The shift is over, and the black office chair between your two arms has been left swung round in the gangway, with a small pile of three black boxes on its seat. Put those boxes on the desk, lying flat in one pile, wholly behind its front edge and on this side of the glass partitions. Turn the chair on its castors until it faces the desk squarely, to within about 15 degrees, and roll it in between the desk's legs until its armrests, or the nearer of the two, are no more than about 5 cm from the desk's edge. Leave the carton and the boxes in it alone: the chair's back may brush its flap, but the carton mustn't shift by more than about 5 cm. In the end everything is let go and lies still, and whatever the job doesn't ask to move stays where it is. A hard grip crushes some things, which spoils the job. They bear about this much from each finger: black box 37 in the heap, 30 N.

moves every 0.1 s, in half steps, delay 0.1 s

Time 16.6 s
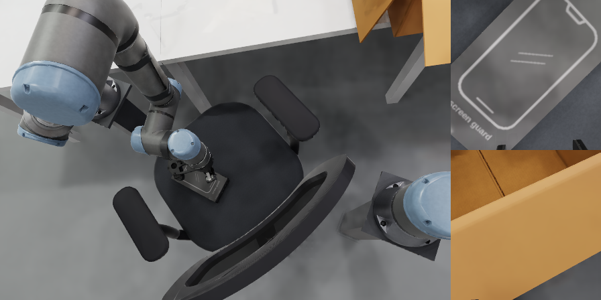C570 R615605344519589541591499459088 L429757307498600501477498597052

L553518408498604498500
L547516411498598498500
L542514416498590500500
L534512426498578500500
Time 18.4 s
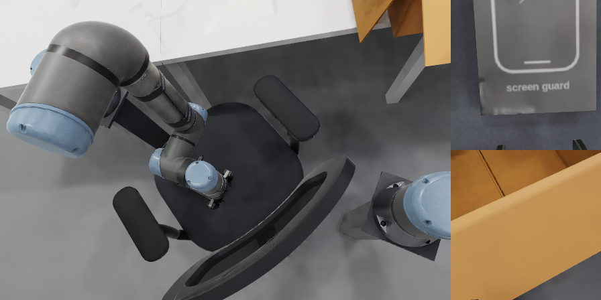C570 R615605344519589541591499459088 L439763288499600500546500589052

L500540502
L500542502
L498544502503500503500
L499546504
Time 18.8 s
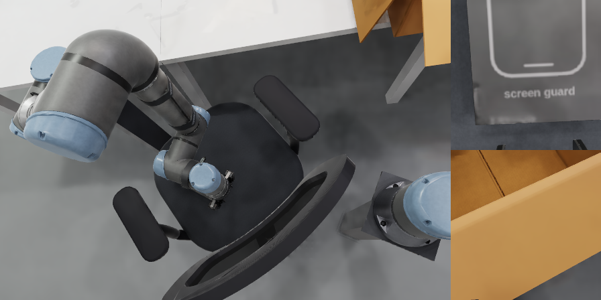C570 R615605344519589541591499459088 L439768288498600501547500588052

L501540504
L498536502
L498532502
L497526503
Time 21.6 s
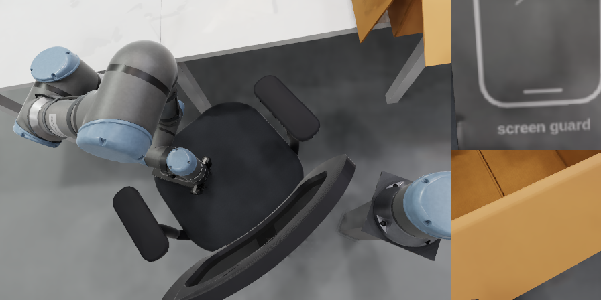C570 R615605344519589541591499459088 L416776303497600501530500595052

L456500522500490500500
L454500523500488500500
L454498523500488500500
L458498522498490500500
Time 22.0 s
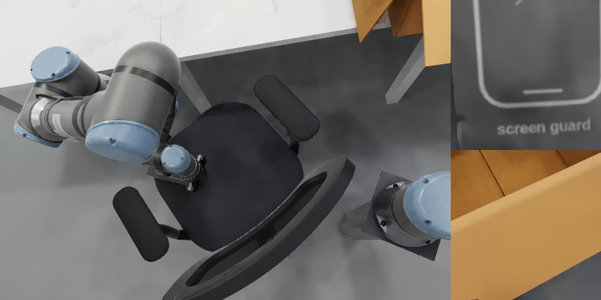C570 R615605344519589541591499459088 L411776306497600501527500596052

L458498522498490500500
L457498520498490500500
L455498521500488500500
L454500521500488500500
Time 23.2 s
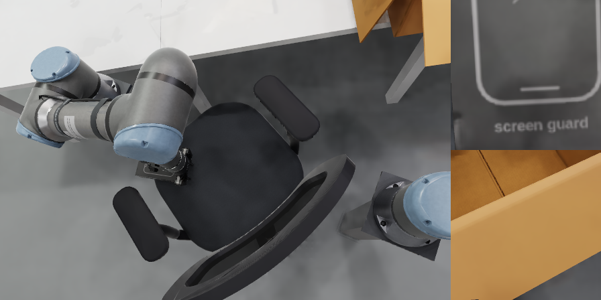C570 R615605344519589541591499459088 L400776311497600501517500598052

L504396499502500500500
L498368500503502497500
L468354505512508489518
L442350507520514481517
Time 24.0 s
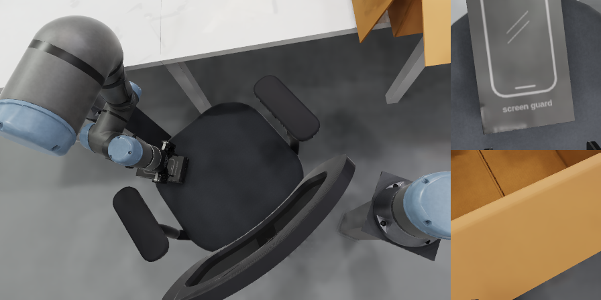C570 R615605344519589541591499459088 L391745312509599514526485595070

L381370517539530462500
L381370517540530462500
L381370517538530460500
L381370517538530460500
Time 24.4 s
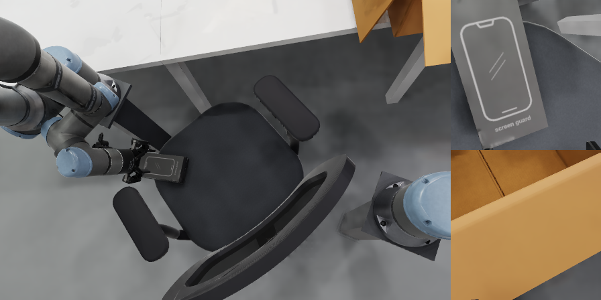C570 R615605344519589541591499459088 L377730314526593528533464587070

L393382516535528463500
L407394513531524466500
L435422511521518477500
L459448507513512485500
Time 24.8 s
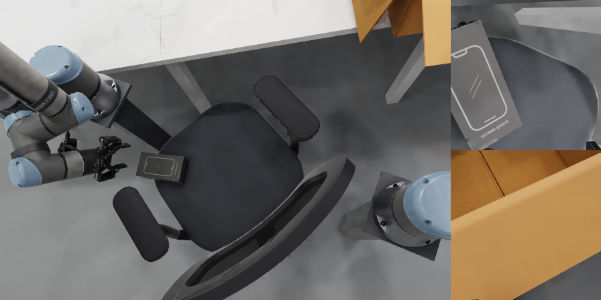C570 R615605344519589541591499459088 L364717315542583537536447577070

L479470505506506490500
L490484502503502495500
L496492501
L498496500
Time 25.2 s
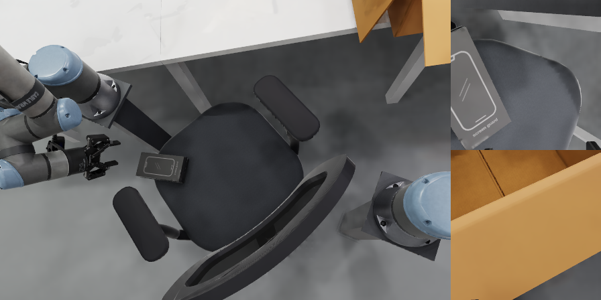C570 R615605344519589541591499459088 L361714316546580538537444574070

hold
hold
hold
hold
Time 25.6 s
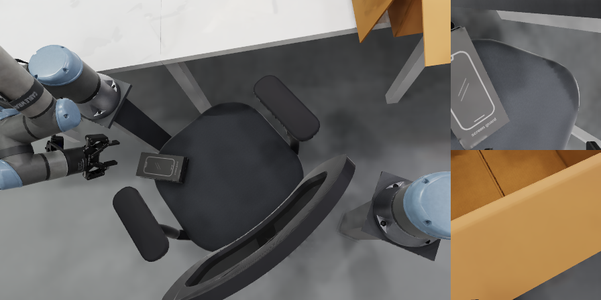C570 R615605344519589541591499459088 L361713316546580539536443574070

hold
L500502498
L498506492506502499500
L493514487512502497500
L489524478521504495500
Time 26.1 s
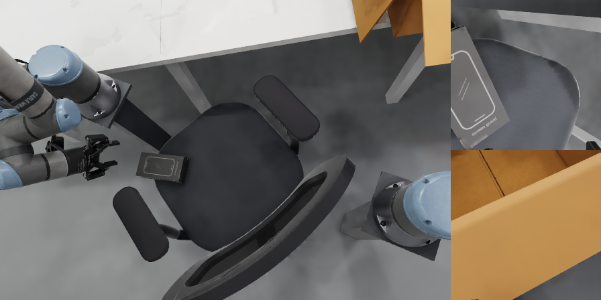C570 R615605344519589541591499459088 L361713315546580539536443574070

L483534469529504491500
L477546462536506488500
L469560456543508482500
L463576453548512477500
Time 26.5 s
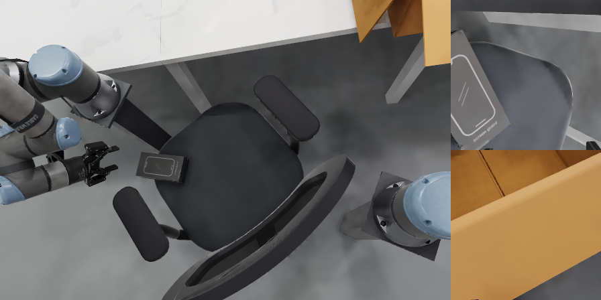C570 R615605344519589541591499459088 L359718312550572548535433565070

L455592455552516469500
L447608459555520463500
L443624466556526456500
L439636477555530453500
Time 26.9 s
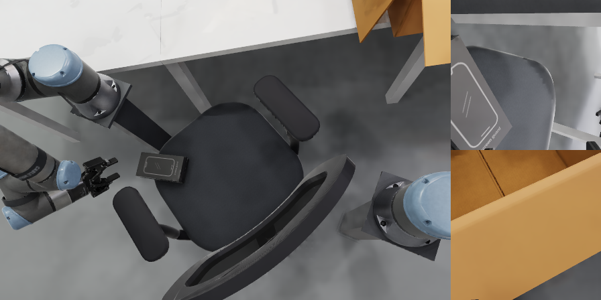C570 R615605344519589541591499459088 L354729306561554558529416547070

L438646490552536449500
L437654504549540446500
L443656519545544445500
L450656532539546446500
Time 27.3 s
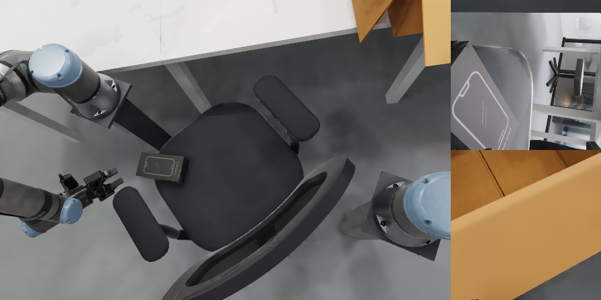C570 R615605344519589541591499459088 L346746304578526557515404524070

L458650542535548449500
L468640550530548452500
L477626552525544457500
L487608552520540463500
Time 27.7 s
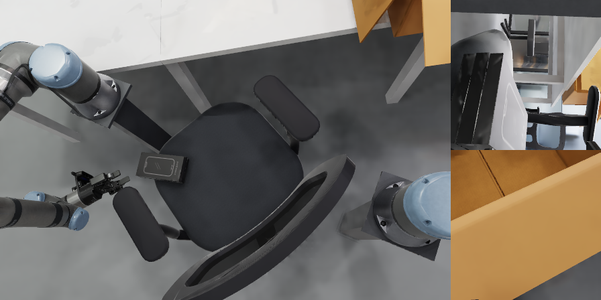C570 R615605344519589541591499459088 L341764309591501542497400508070

L494586545516534470500
L498562535512524479500
L499540523507516486500
L499522515505510493500
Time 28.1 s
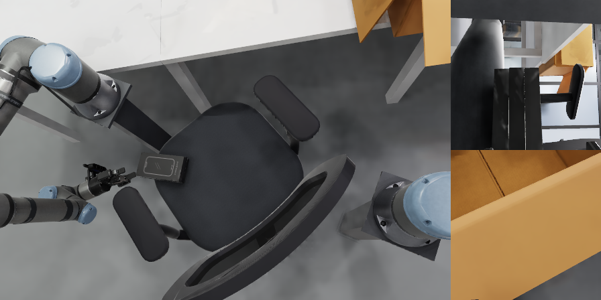C570 R615605344519589541591499459088 L340774314595488530486401503070

L499512506503506495500
L499504504
hold
hold
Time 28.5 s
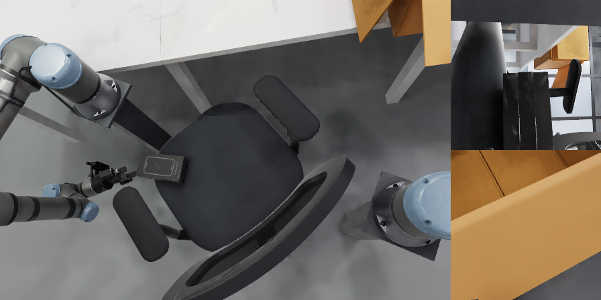C570 R615605344519589541591499459088 L340776315595486528485401503070

hold
hold
hold
hold
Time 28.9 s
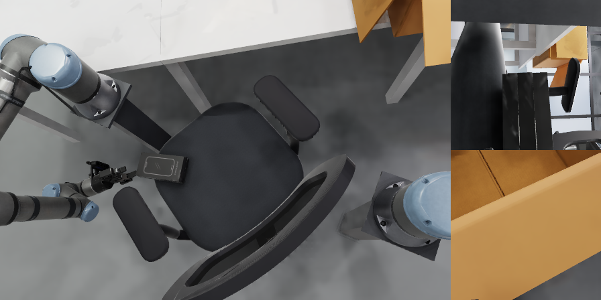C570 R615605344519589541591499459088 L340775315595486527484401502070

hold
L513500501
L524500505
L535498508
L542498513
L542498513
L544498514
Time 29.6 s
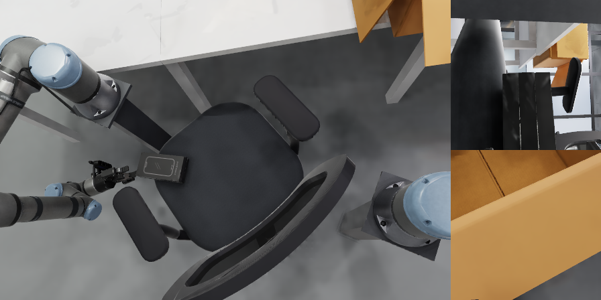C570 R615605344519589541591499459088 L344775316595486527485401502070

L544498514
L547498516
L547498516
L544498514
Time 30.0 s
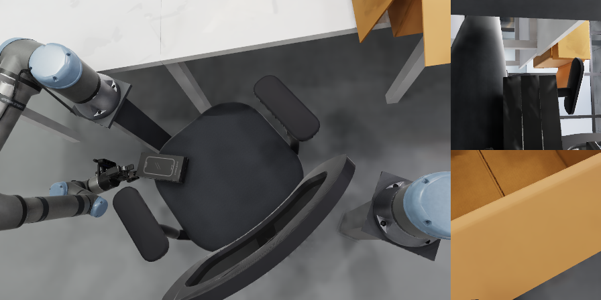C570 R615605344519589541591499459088 L350775318595486527485401502070

L544498514
L544498514
L536498512
L525498509
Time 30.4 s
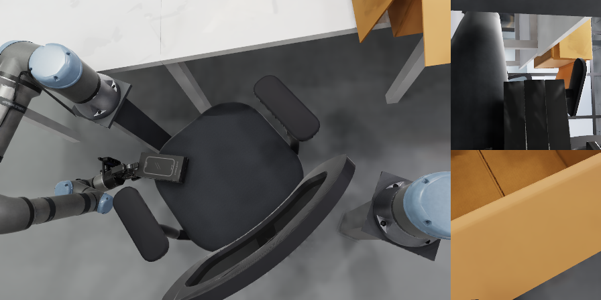C570 R615605344519589541591499459088 L355775319595486527485401502070

L515500505500500500472
L507500505500500500472
L505500503500498500472
hold
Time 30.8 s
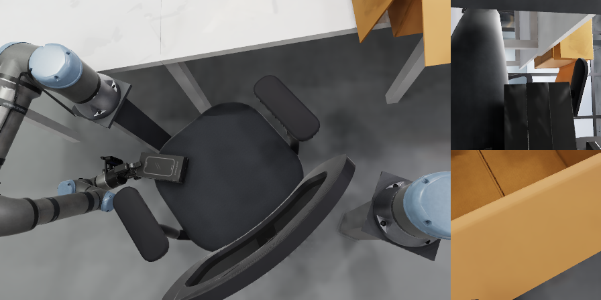C570 R615605344519589541591499459088 L356775320595486527485401503065

L500500502500498500481
hold
hold
hold
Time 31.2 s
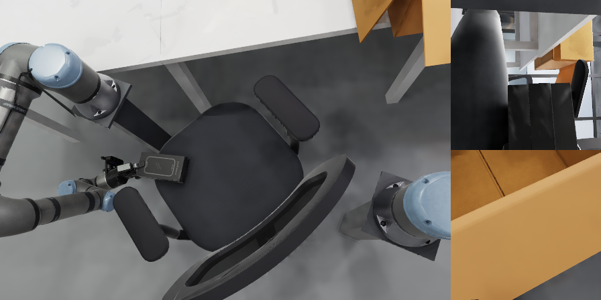C570 R615605344519589541591499459088 L357775320595486528484401502043

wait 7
L500472498
L500444498
L502398500
L504360499
L516334500
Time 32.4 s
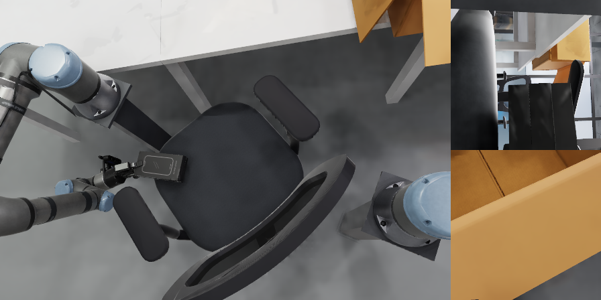C570 R615605344519589541591499459088 L356767320595486528485401502043

L529320500500496500500
L527358502
L539358501498494500500
L550356503498492500500
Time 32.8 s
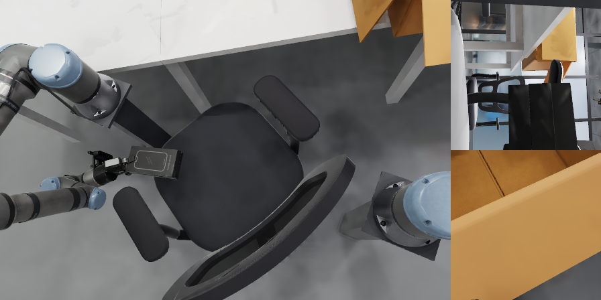C570 R615605344519589541591499459088 L359748320595486529485401502042

L562344502498490500500
L570332500498488502500
L558368501500492502500
L560364503500490502500
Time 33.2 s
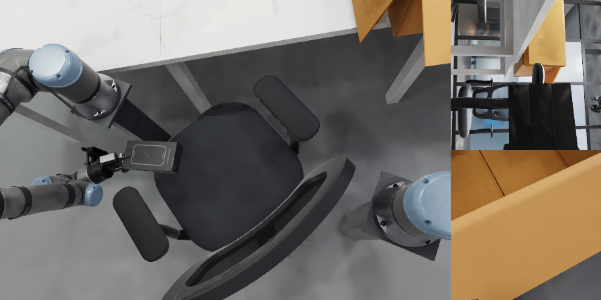C570 R615605344519589541591499459088 L366729319593486533485401502042

L562360502500490500500
L568346503500490500500
L572332502498488500500
L558370503498492500500
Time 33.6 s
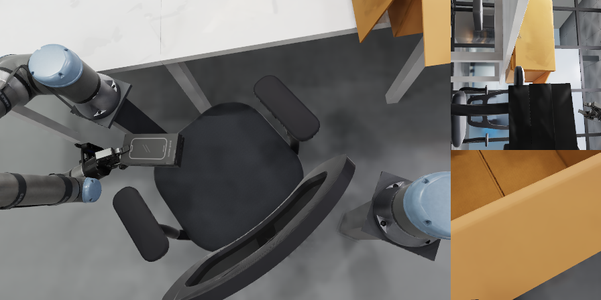C570 R615605344519589541591499459088 L374712319592487537485401501042

L558366503498490500500
L560362503498490500500
L568346501500490500500
L572332502500488500500
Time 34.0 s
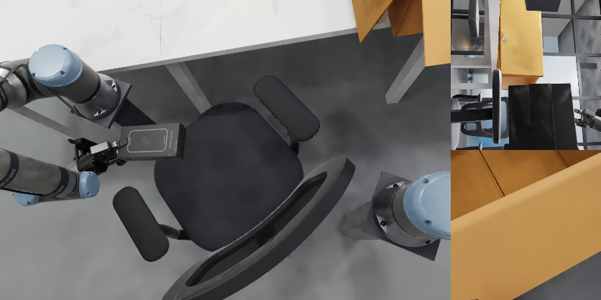C570 R615605344519589541591499459088 L381696319591487540485401501042

L558368503500492500500
L558366503498490500500
L560362503498490502500
L558366503498490502500
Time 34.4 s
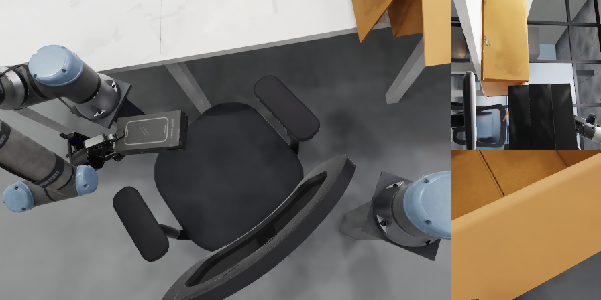C570 R615605344519589541591499459088 L389678319589487544485401501042

L558370501498490500500
L542404503498494500500
L527436502
L515464503
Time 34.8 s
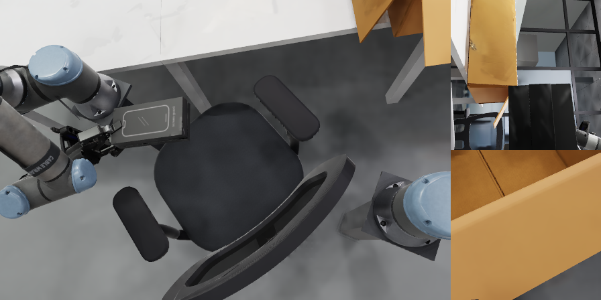C570 R615605344519589541591499459088 L394666319588488547486401501042

L508482500
L504492501
hold
hold
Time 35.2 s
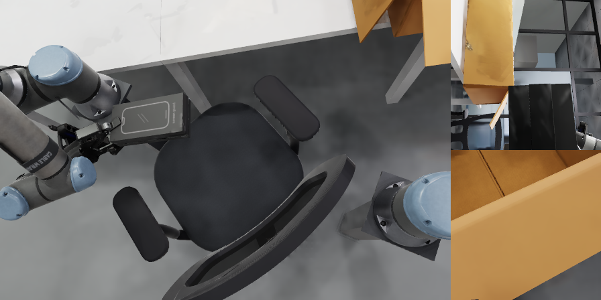C570 R615605344519589541591499459088 L396662319587488547486401501042

hold
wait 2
L503504503502496500500
L509506514502488500500
L522512532502476500500
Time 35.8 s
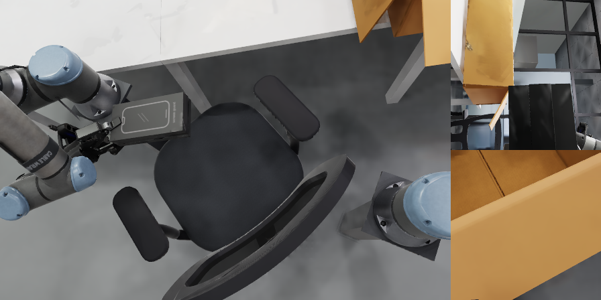C570 R615605344519589541591499459088 L396662319587488548486401501042

L535520554502460500500
L547528578502444500500
L554538602502428500500
L555548625502414502500
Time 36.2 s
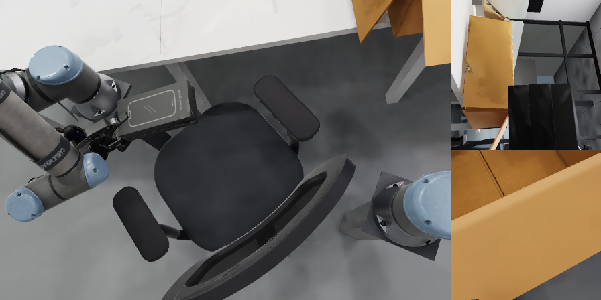C570 R615605344519589541591499459088 L400665326577487562485401498042

L552558646502402502500
L543566660501394504500
L531574671499388504500
L518580676495384507500
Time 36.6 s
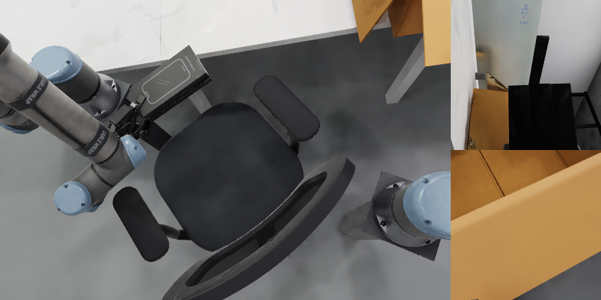C570 R615605344519589541591499459088 L407671344546487588488401492042

L503586676494384508500
L490588671489386507500
L478590661487390507500
L468588647487398505500
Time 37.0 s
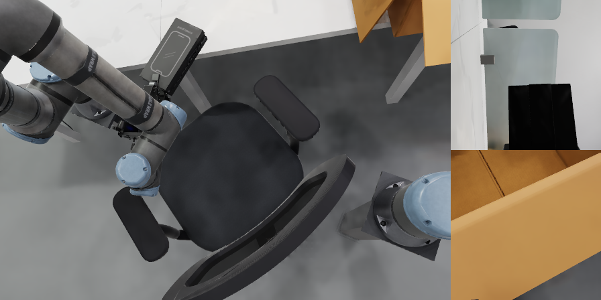C570 R615605344519589541591499459088 L408681364500491600495401491042

L464582629486408503500
L462574609486420503500
L467560588488434501500
L473546562490452500500
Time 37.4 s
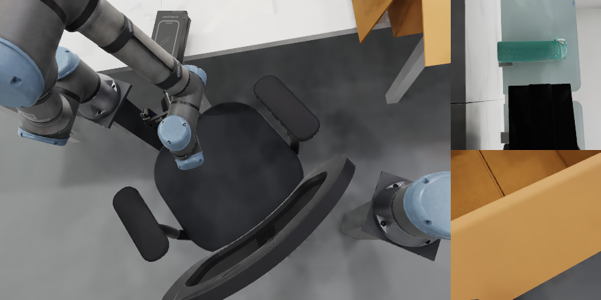C570 R615605344519589541591499459088 L404691380463496593499400495042

L482530539494470501500
L488518521496482501500
L494510512498492500500
L497506505
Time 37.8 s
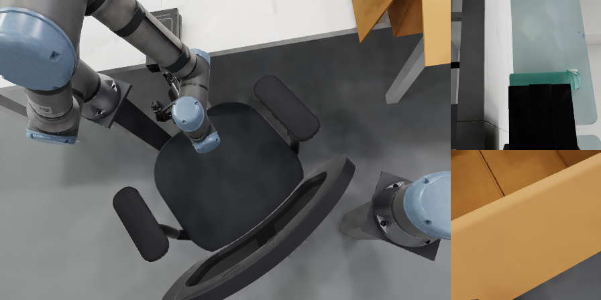C570 R615605344519589541591499459088 L402694384452498588500400498042

L498502502
hold
hold
hold
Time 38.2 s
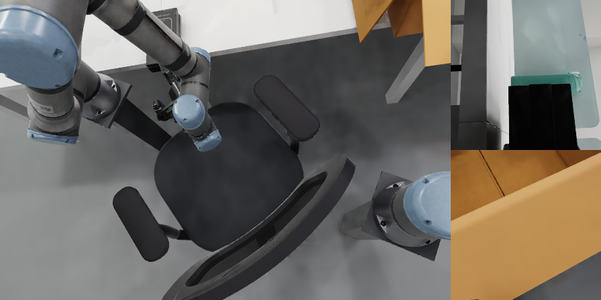C570 R615605344519589541591499459088 L401695385452499587500400498042

L498512498
L499524494
L499530494
L499530494
L501528496
L502524498
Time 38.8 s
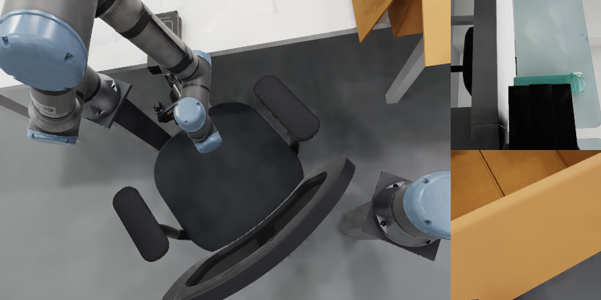C570 R615605344519589541591499459088 L401698384452498587500400498042

L502518498
L502512500
L502508500
L502504500500500500517
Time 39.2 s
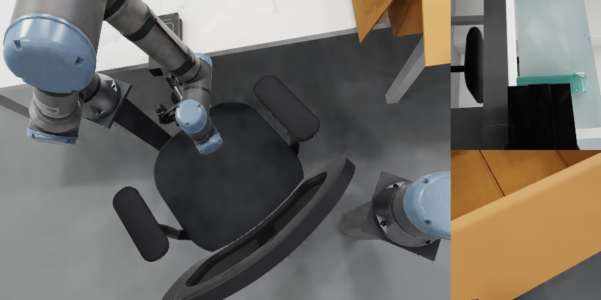C570 R615605344519589541591499459088 L401700384452498587500400498042

L502502500500500500517
L502502500500500500517
L504502499500500500517
L502500500500500500509
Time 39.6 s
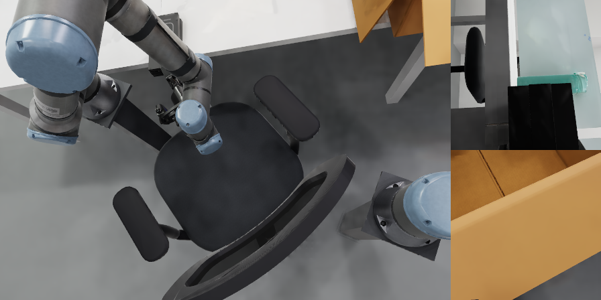C570 R615605344519589541591499459088 L401700384452498587500400498055

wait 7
L499500488
L499498476
L498498464
L498498457498500498500
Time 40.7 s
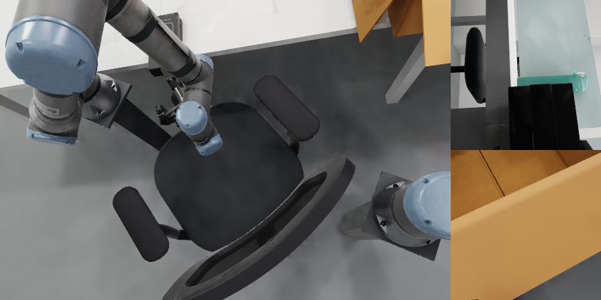C570 R615605344519589541591499459088 L401700382452498587500400498059

L497498453
L497498451
L499498451
L499498451
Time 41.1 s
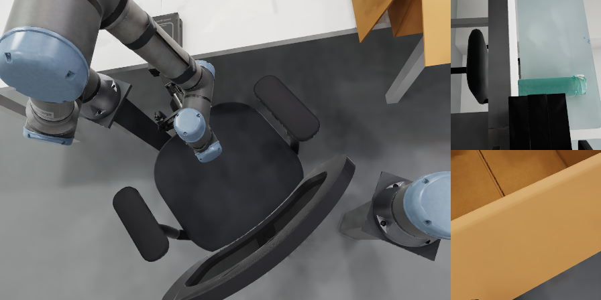C570 R615605344519589541591499459088 L401700377452499587500400499059

L498498464
L499498476
L499500486498500500460
L501500494498500500460
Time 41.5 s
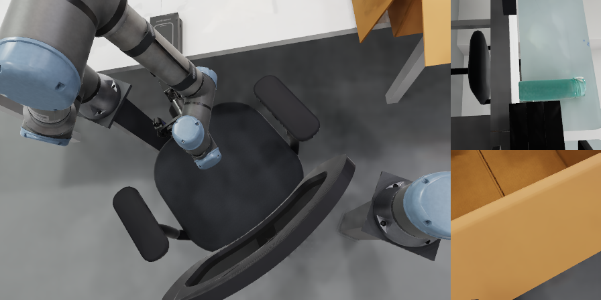C570 R615605344519589541591499459088 L401700372452500587500400499059

L499500496498500500460
hold
L500500500500500500464
L500500502500500500480
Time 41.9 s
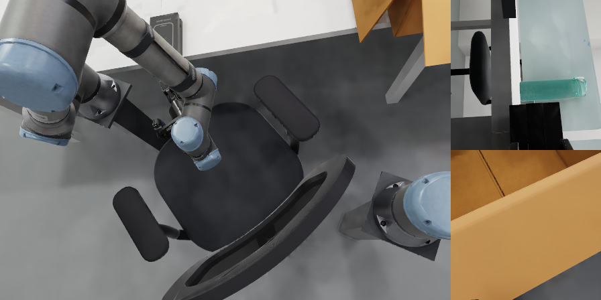C570 R615605344519589541591499459088 L401700372452500587500400500019

L500500502500500500494
L500500502500500500494
hold
hold
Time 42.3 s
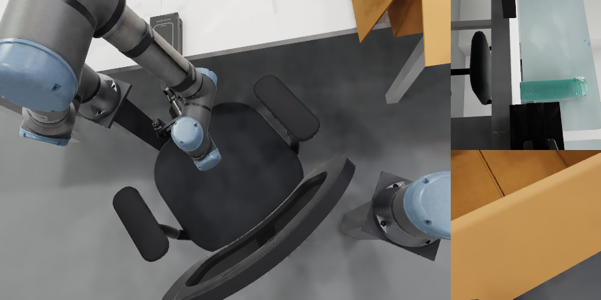C570 R615605344519589541591499459088 L401700372452500587500400500013

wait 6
L498500511
L499500523
L498500535
L498500544
L499500548
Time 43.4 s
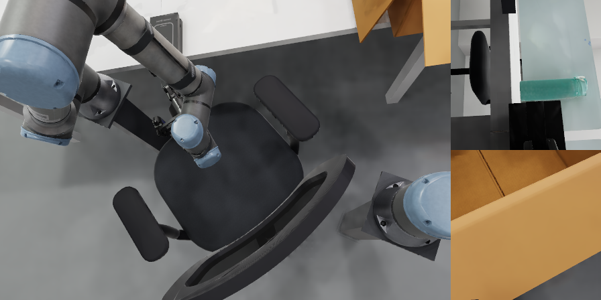C570 R615605344519589541591499459088 L400700374452500587500400500013

L497500548
L497500550
L497500548
L497500548
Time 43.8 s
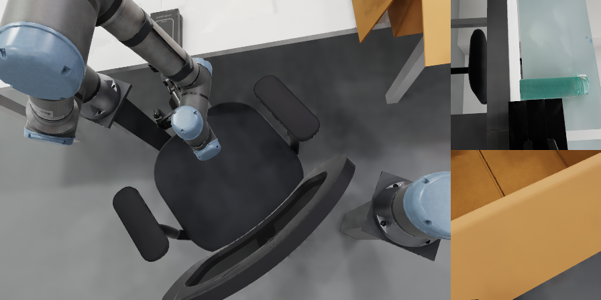C570 R615605344519589541591499459088 L400700381452500587500400500013

L497500550
L497500550
L497500550
L499500549
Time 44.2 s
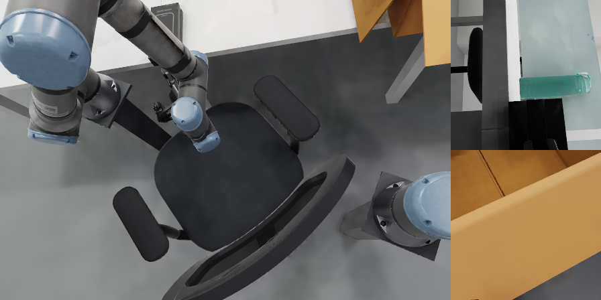C570 R615605344519589541591499459088 L400700386452500587500400500013

L499500549
L499500549
L497500550
L498500537
